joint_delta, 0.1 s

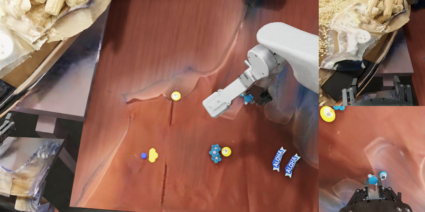R joints 77 41 -108 -74 3 8 61, 458 -251 41, 1 0 -100, 90 43 0, 16. L joints 4 15 -21 -116 13 54 -51, 464 314 201, 78 -23 -57, -29 -96 -1, 70. Camera 119 36 1151, 30 -6 -95, -19 -98 0

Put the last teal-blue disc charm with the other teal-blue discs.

R474476499553504482485494
